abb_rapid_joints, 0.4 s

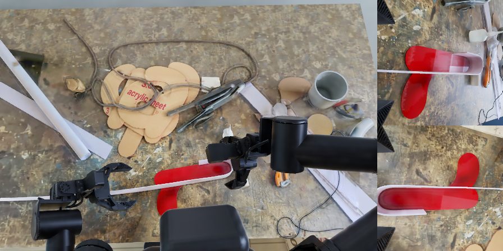R joints 65 -125 -68 -138 -63 52 32, 302 -88 130, -5 34 -94, 99 16 1, 103. L joints 28 24 22 -131 -5 16 -86, 270 193 50, 18 -79 -59, -98 -21 -1, 103. Camera 66 7 1168, 35 1 -94, -1 -100 -1
T_ROB_R: MoveAbsJ [64.5,-124.9,-67.9,-138.5,-63.2,51.7,32.0], vmax, fine, tool0;
T_ROB_R: g_MoveTo 103.0;
T_ROB_L: MoveAbsJ [28.3,23.8,21.7,-130.7,-4.7,16.2,-86.0], vmax, fine, tool0;
T_ROB_L: g_MoveTo 103.0;

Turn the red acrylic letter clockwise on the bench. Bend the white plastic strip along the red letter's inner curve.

T_ROB_L: MoveAbsJ [28.4,23.6,17.5,-129.1,-5.7,13.0,-86.1], vmax, fine, tool0;
